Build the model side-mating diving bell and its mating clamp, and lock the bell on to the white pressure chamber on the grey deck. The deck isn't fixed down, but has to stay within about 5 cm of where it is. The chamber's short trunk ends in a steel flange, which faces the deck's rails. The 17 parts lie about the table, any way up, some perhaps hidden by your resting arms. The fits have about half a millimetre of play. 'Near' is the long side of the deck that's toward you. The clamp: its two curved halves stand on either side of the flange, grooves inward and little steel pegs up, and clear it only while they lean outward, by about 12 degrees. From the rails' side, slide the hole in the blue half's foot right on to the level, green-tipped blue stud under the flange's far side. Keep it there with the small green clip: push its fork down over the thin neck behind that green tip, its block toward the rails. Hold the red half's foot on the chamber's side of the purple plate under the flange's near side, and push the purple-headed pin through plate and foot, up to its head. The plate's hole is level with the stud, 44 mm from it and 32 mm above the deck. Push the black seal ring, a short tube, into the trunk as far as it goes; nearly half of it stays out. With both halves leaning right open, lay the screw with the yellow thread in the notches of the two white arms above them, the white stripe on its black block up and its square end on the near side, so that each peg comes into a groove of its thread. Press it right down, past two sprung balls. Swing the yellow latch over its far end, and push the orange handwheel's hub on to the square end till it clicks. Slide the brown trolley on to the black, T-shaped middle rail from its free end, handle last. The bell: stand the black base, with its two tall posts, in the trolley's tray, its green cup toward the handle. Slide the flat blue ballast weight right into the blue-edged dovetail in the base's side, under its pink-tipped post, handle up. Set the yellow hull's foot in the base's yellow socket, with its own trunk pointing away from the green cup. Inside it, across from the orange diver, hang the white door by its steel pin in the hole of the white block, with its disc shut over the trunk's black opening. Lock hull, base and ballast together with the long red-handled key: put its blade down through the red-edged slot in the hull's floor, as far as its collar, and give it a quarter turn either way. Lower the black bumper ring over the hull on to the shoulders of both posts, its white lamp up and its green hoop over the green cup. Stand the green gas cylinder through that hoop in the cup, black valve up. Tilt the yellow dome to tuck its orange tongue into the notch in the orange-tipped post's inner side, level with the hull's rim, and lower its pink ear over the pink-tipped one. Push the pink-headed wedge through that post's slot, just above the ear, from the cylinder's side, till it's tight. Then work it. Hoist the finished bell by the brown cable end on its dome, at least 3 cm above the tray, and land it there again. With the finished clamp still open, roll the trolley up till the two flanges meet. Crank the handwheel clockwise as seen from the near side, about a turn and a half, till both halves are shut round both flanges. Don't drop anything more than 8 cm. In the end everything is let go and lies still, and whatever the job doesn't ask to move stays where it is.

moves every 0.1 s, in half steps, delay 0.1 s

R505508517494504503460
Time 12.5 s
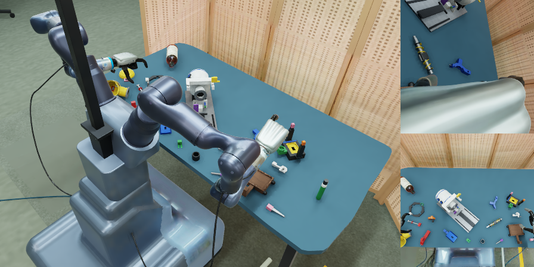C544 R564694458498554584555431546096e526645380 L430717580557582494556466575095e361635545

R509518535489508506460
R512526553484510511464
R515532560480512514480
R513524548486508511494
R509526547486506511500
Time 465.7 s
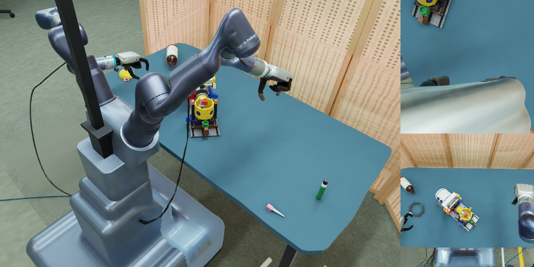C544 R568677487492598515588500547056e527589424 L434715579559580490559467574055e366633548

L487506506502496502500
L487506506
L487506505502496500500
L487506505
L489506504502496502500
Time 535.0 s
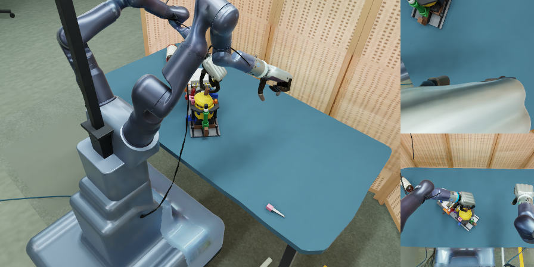C544 R568677487492598516588499547056e514579434 L511701527465589471589522460018e445607534

L498506500
L500500500
hold
hold
hold
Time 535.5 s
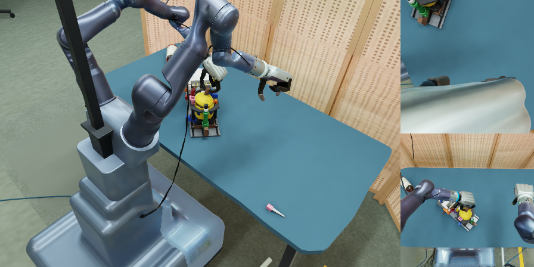C544 R568677487492598516588499547056e514579434 L512701527466589471589521460018e445608534

hold
L498500500
L496500501500502500490
L498500500
L502500502
L502500502502500498490
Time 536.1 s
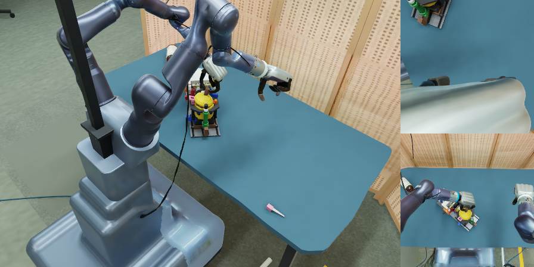C544 R568677487492598516588499547056e514579434 L511701527465589471589522459018e445608534

L502502502
hold
L502500502500500498490
hold
L502500502499500496490
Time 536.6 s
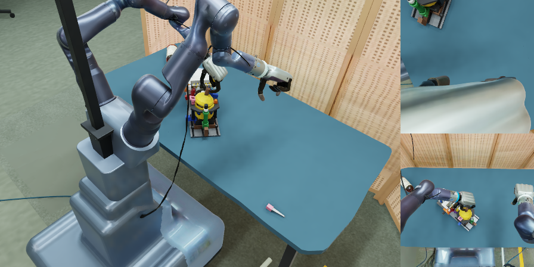C544 R568677487492598516588499547056e514579434 L512701527466590472589521459018e445608534

L500500500
hold
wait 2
L502500502
hold
L504500501
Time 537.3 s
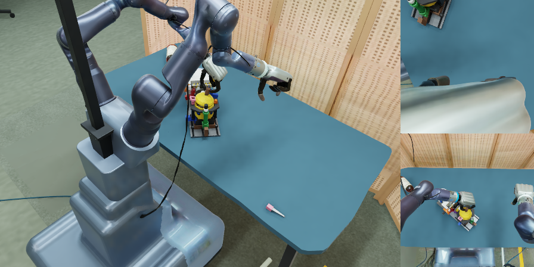C544 R568677487492598516588499547056e514579434 L512701528467590472589519459018e444608535

L504500501502498500490
hold
hold
hold
hold
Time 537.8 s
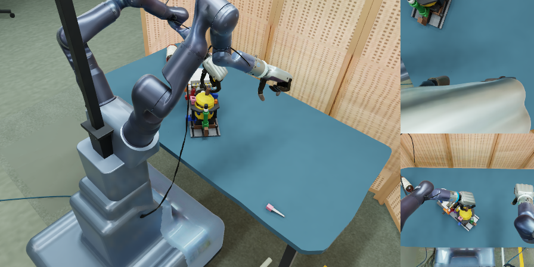C544 R568677487492598516588499547056e514579434 L512702528468590472589519460018e444607535

L498498500
L496498501501500496490
L496498501501500494490
L496500501499498494490
hold
L498500498499498496490
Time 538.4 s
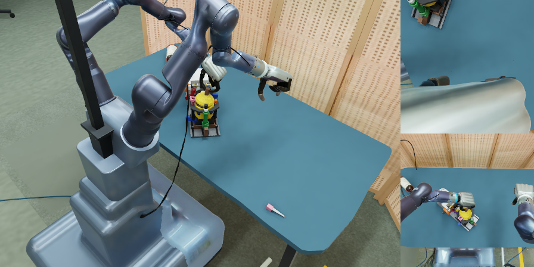C544 R568677487492598516588499547056e514579434 L512702528471592473590516460018e442606537

L498500498499498494490
hold
L498500500499498494490
L498502500501500492490
L500500500500500500490
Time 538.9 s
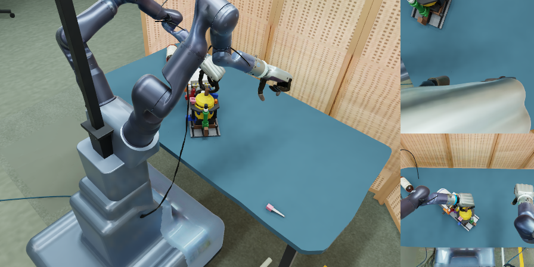C544 R568677487492598516588499547056e514579434 L511702527476593474591512459018e440605538

L500500500500500500490
hold
hold
L502498500499500504490
L502496500499500506490
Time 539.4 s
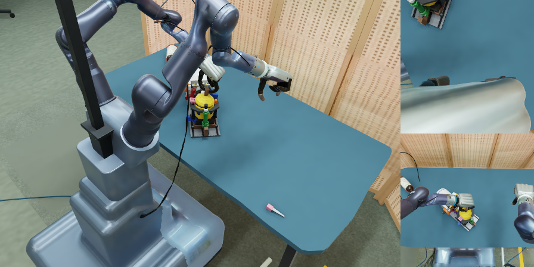C544 R568677487492598516588499547056e514579434 L511702528476593473591512460018e439605539

L504498497501502506490
L504498499498500509490
L504498499498500509490
L504498497499500508490
L502498498501502506490
